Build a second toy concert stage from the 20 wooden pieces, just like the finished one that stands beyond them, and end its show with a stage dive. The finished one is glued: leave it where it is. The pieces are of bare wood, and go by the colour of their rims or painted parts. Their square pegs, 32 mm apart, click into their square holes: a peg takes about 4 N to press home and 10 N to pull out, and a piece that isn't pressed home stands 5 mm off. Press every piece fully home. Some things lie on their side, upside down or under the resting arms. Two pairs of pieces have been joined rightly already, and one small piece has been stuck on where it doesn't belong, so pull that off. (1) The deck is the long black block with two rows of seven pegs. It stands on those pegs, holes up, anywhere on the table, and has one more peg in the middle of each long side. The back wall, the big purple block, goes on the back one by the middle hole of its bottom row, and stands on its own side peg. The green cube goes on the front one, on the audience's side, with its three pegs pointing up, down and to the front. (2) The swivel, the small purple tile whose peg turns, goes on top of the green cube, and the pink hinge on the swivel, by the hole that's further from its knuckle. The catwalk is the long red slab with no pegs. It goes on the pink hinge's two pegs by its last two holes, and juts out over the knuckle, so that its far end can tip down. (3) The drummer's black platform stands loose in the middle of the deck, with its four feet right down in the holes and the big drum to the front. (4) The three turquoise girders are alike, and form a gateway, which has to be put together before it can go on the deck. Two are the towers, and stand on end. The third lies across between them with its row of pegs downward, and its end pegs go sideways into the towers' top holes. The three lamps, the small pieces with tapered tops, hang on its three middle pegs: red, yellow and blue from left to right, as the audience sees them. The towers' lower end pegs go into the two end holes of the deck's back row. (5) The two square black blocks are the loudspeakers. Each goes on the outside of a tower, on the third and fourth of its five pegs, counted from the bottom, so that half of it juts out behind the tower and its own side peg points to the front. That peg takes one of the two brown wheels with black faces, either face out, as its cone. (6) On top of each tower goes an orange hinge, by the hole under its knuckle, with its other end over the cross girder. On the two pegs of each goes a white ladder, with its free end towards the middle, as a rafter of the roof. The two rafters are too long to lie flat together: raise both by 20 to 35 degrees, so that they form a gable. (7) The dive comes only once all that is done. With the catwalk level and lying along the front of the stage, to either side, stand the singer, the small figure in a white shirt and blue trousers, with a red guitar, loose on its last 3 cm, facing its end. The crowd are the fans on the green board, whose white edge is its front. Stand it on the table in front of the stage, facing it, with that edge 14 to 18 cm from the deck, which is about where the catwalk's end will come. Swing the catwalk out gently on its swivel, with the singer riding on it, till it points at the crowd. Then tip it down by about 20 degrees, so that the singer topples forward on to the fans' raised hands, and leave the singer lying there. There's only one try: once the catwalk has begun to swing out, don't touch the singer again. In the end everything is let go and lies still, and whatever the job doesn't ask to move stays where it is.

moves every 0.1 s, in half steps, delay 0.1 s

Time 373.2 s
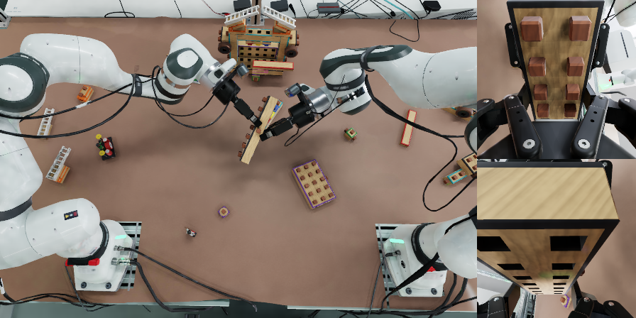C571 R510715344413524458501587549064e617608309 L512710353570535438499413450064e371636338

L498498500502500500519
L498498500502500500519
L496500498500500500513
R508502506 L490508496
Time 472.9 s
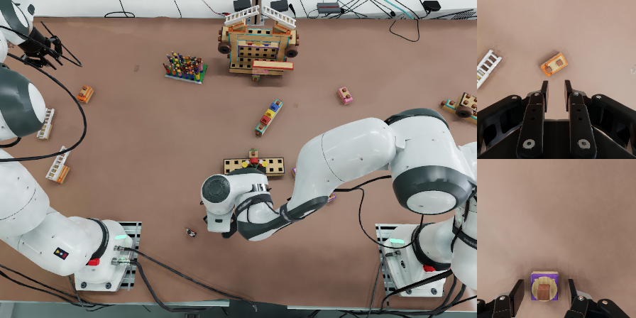C571 R480760291501600499427500432047e580627296 L334712412500600508577495564023e384601306

R506496498502500500462
R506496500502500500470
R506496500502500500470
R504496502500500500470
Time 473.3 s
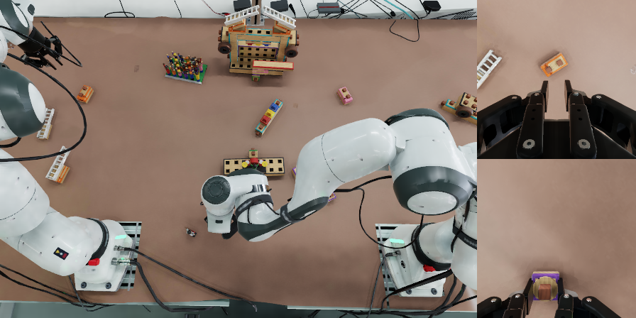C571 R480759290501600499427500432031e581627296 L334712412500600508577495564023e384601306

R504498502
hold
hold
hold
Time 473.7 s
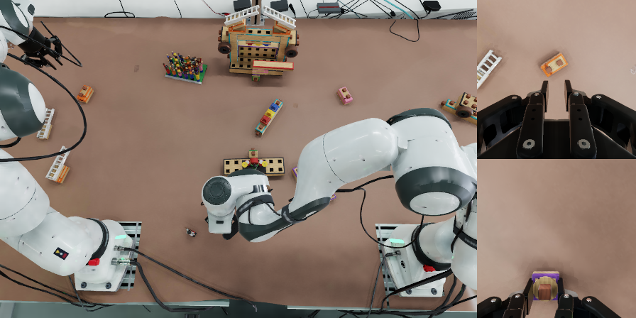C571 R481759290501600500427501432031e581626296 L334712412500600508577495564023e384601306

hold
hold
hold
hold
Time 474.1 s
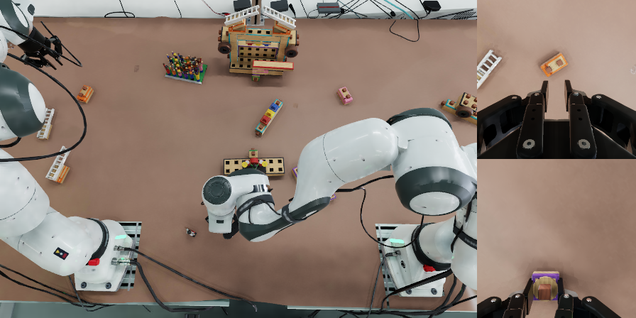C571 R481759291501600500427500432031e582625296 L334712412500600508577495564023e384601306

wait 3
R496500496
R496500496
R498500496
R498500496
hold
hold
R500476498
R500450500
R508408510
R518374522500502498490
R536354542502516498490
R548348556504528500490
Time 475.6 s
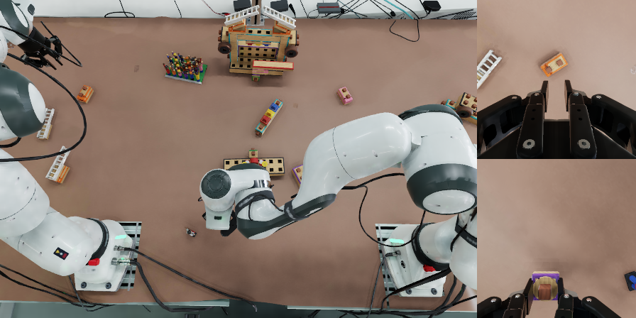C571 R479748292499600499425499433031e585621295 L334712412500600508577495564023e384601306

R569376583506542502490
R583406603506554504490
R595448619506560504490
R597476629504562506490
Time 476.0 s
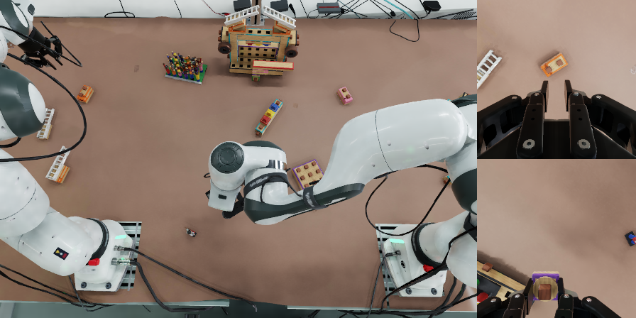C571 R486729306497600502414498450031e597609293 L334712412500600508577495564023e384601306

R591494633504562508490
R587502635504560510490
R579514623502556510490
R571524613502552510490
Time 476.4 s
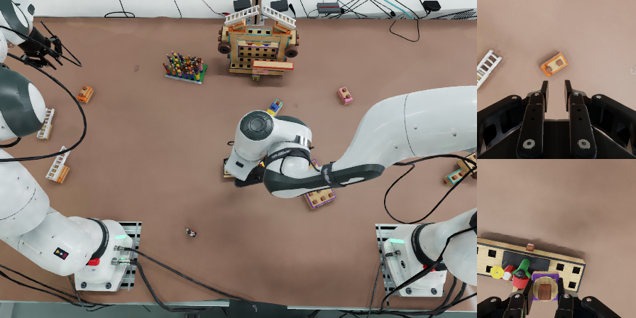C571 R501729330494600506402495481031e605604294 L334712412500600508577495564023e384601306

R551546578500538506490
R532564548500526504490
R512566520500514504490
R496568506500508502490
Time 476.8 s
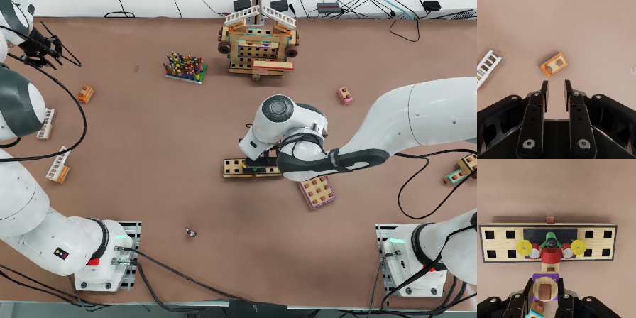C571 R510736340492599507400492498031e607604296 L334712412500600508577495564023e384601306

R488550504
R484534506
R482518508
R482514506
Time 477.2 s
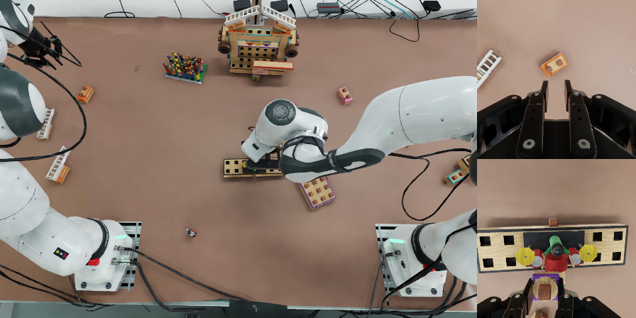C571 R511740340492599506400492499031e606606298 L334712412500600508577495564023e384601306

R482514506
R482514508
R484516508
R484516506
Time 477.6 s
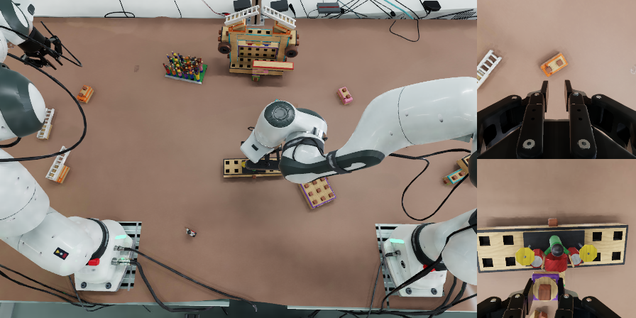C571 R510740340492599508400492499031e606606297 L334712412500600508577495564023e384601306

R486516506
R486516506
R486516506
R486516506
R486516504
R488516504
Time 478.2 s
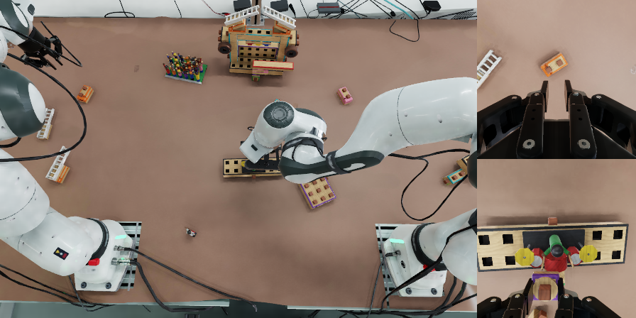C571 R510740340492599508400492499031e606606297 L334712412500600508577495564023e384601306

R488516502
R488516502
R488516500
R490516498
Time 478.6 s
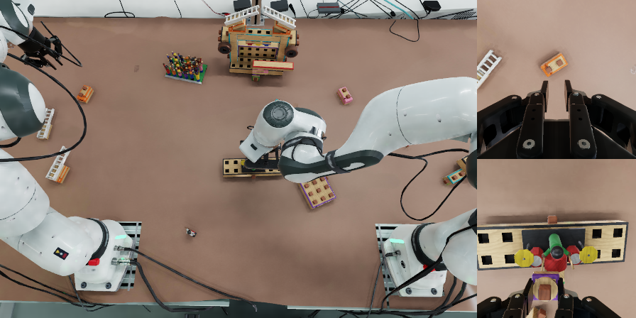C571 R510740341492599509400492499031e605606298 L334712412500600508577495564023e384601306

R492516496
R492516494
R492516494
R492516494
R492516494
R490522498498498500490
R488528500500494500490
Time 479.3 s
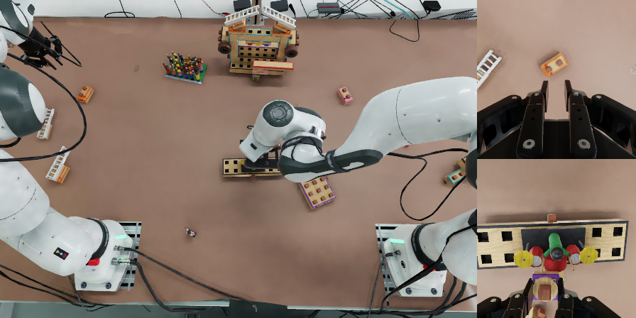C571 R510740342492599509400492499031e605606298 L334712412500600508577495564023e384601306

R486534502500494500490
R484542504500492502490
R486544498498494502490
R486546490496496500490
